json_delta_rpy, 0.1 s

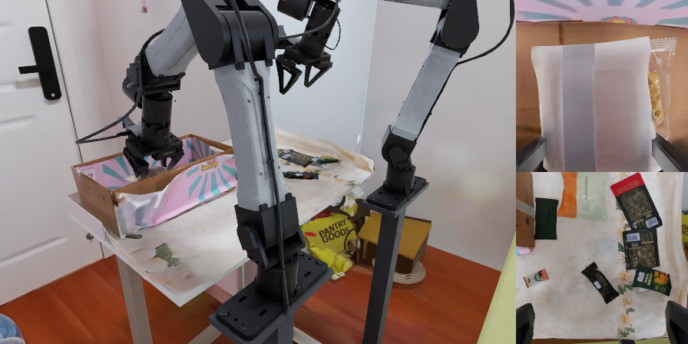R 254 -146 243, 41 -1 -91, 0 -100 1, 97. L 389 193 76, 28 2 -96, 0 -100 -2, 61. Camera -276 573 401, 62 -68 -40, -74 -67 -1

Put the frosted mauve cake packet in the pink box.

{"left": {"position": {"x": 0.2, "y": 0.1, "z": 0.4}, "grip": 0.58}}
